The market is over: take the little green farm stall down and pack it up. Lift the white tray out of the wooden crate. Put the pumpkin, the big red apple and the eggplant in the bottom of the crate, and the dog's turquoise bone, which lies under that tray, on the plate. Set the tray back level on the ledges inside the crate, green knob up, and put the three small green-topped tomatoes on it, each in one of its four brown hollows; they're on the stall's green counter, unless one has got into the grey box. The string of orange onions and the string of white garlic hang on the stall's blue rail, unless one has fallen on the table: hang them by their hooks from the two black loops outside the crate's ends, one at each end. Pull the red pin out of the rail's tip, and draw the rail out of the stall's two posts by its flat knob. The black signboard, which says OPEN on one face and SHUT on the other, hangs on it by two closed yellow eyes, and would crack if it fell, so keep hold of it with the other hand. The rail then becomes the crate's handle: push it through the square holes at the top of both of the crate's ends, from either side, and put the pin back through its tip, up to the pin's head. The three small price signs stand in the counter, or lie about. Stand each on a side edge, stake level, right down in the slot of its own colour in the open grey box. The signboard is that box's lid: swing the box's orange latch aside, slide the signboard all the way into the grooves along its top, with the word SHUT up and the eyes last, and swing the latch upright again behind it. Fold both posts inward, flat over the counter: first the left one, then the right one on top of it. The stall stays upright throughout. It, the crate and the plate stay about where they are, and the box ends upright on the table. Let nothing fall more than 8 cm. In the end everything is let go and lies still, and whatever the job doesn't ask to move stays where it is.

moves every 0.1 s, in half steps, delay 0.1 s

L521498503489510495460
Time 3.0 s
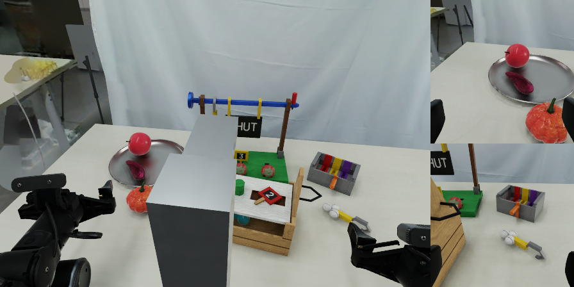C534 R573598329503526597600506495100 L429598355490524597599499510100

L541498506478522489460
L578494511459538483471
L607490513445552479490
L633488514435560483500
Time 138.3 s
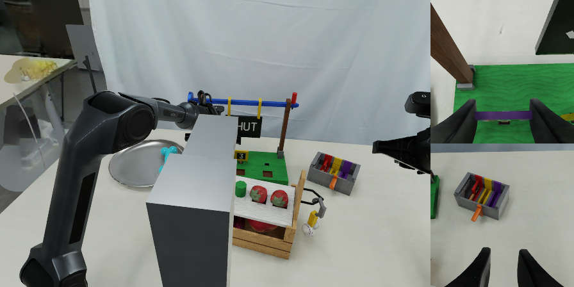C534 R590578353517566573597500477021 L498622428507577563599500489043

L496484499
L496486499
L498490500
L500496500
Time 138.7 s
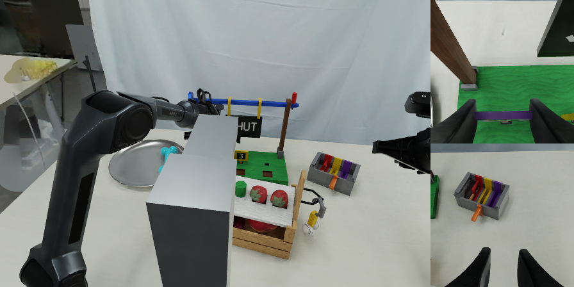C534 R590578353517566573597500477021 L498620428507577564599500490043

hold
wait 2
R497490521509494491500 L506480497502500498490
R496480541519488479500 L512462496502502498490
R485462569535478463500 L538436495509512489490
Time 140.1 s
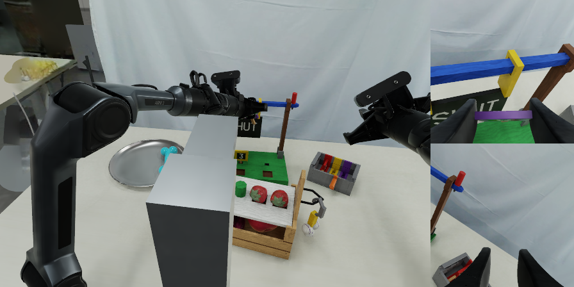C534 R579562380499523597584448513021 L525585424556541572583473451043

R410448551514428458500 L594376432522574453490
R413452542511432464500 L588366423519580451490
R424462535509448475500 L572382423512574456490
R435470529507460481500 L558406427507568465490
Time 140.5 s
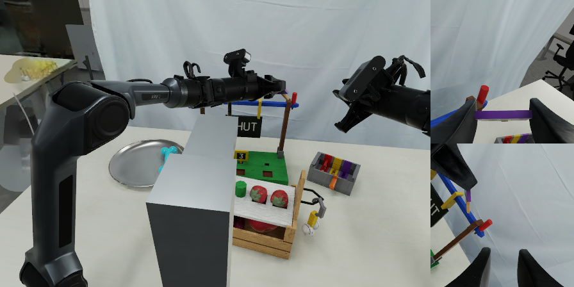C534 R564554389466519592560429537021 L541563416587511548548464420043

R454484531505478489500 L539442444501552476490
R466494531503488494500 L526464456498540484490
R483496521 L513488476497524492490
R493496511 L507502489495512497490
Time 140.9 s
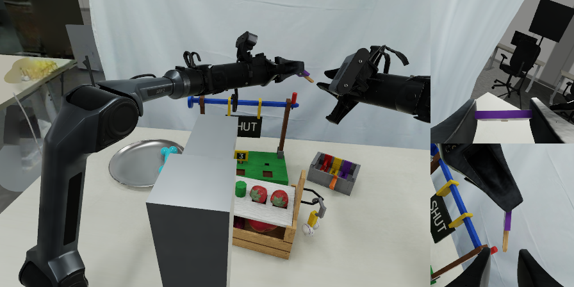C534 R557553394454519587549425543021 L548550407597495523519462410043

R499492506 L502512498496506499490
R499492504 L502514500
R501490504 L502514500
R501490504 L500512502
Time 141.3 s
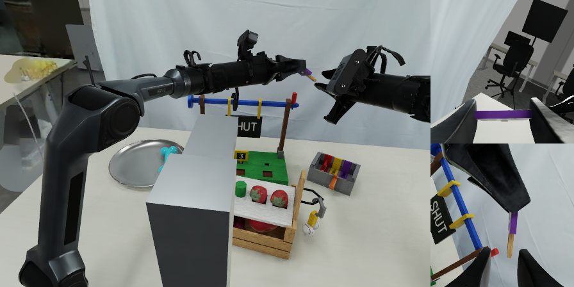C534 R557553395454519586549424543021 L548550406598495520516461409043

R501494504 L500510502
L500506502
hold
hold
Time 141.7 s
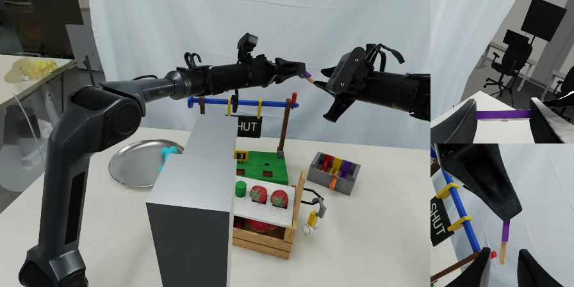C534 R556552395453519586548424543021 L548551407598495519515460409043

hold
hold
hold
R490500514497504505500
R482502527495508507500
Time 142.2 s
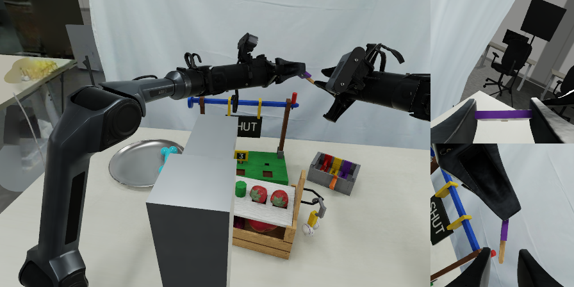C534 R556552395454519587549424543021 L548551406598495519515460409043

R477506538495508507500
R478508544497506506500
R481508539
R485506534
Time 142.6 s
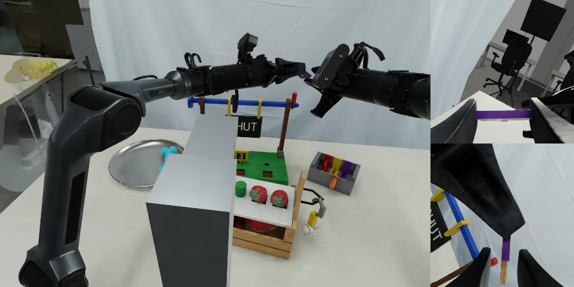C534 R552554402456520588553427543021 L548551406598495519515460409043

R493502519
R497500508
hold
hold
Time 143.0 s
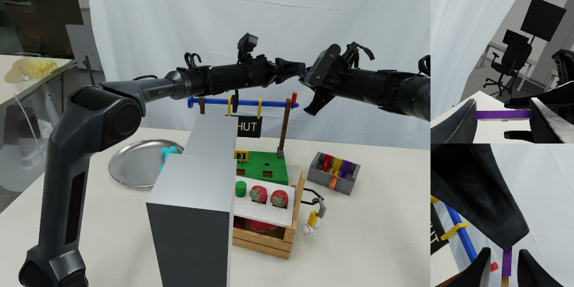C534 R551554405457520588553427543021 L548551406598495519515460409043

R500498500502500500478
R500498500502500500478
R500498500500500498492
R500500500500500500495
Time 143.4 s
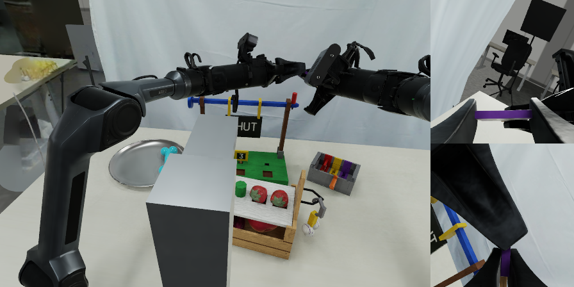C534 R551554405457520588553426542005 L548551406598495519515460409043

R500500500500500500495
R500500500500500500495
hold
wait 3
L500500500500500502514
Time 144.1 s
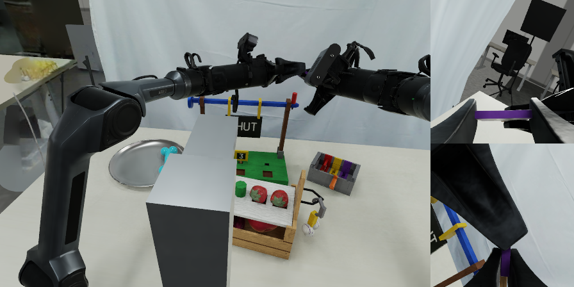C534 R551554405457520588553426542005 L548551406598495519515460409043

L500500500500500500514
R516518510493514507495 L477502497500498500510
R531536520488526512495 L457504494
R557566532475548524495 L442506492
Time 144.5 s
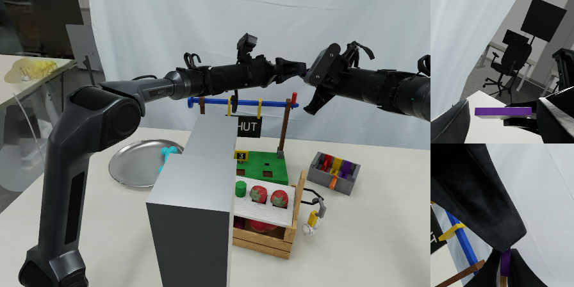C534 R552555406461520590557428541005 L546552406598495519516459410056

R576590538466564533495 L438502489504498501500
R586602534459572538495 L453528496502490512500
R587606528453574541495 L470556504497482523500
R583602517452574545495 L479602523491458540500
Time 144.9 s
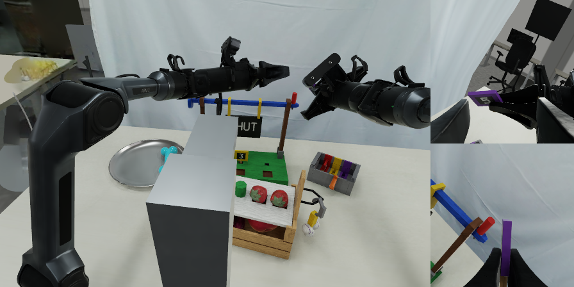C534 R564568412488533594579446529005 L538554406597498522520459411056

R578592509450572547495 L481642537488440556500
R574592498448570548495 L473664540483426567506
R571594490446568546495 L465670537481420569506
R570598480444566546495 L451664527481416565500
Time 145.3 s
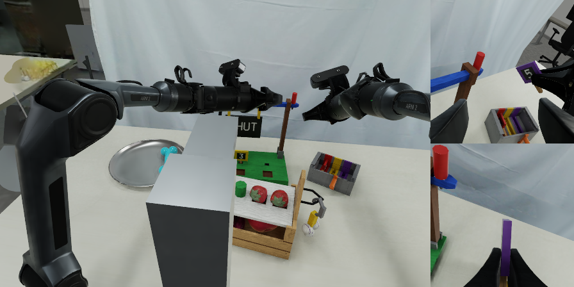C534 R577585413514559580597475502005 L535576411582528550558463427060

R571600476444568546495 L440658519481412563500
R566600468446566544495 L431656512482416559500
R562600465449562541495 L426650504481422555500
R556590466458554532495 L432618505487438540500
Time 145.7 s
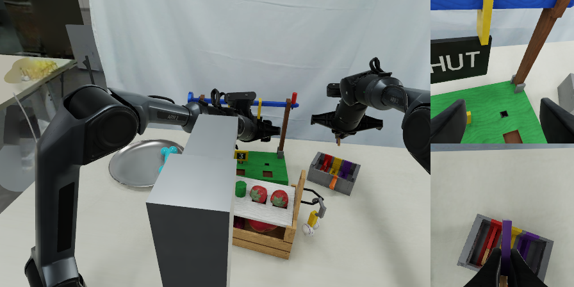C534 R587603409520585549595495469005 L527602413538556573592484464062

R550582469467546525495 L444588506490452530500
R533562479482530513495 L464556517496472515500
R523548489493516505495 L480534527499486508500
R512524498498506500495 L491514521503494504500
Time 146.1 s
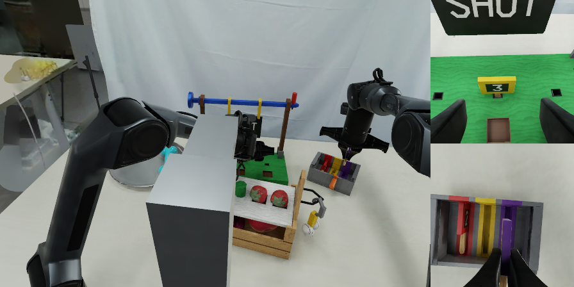C534 R594617404517595527585500447005 L520618414511565575599498488062

R508510501 L492502515
R508502503 L493496509
R508498503 L493494507
R508498503 L493494507
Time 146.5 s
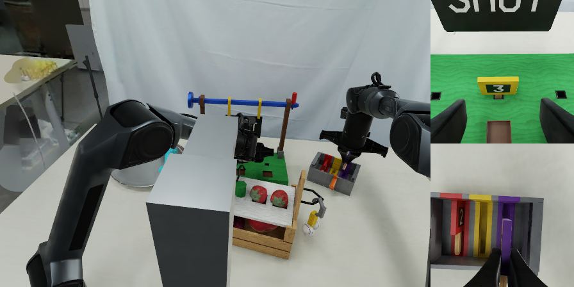C534 R594619403517595526584499447005 L520619415510565575599497489062

R508498503 L493494507
R508498503 L493496505
R506498501 L495498505
R504500501 L496500503
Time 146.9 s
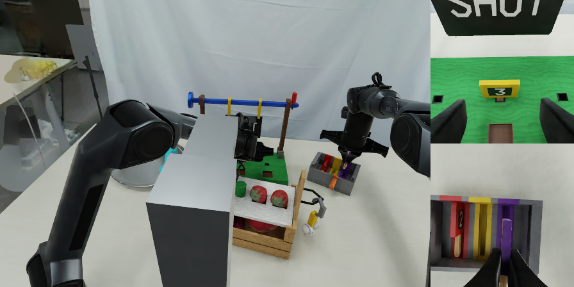C534 R595619404517595527584500446005 L519618415509564576599499489062

hold
hold
hold
hold
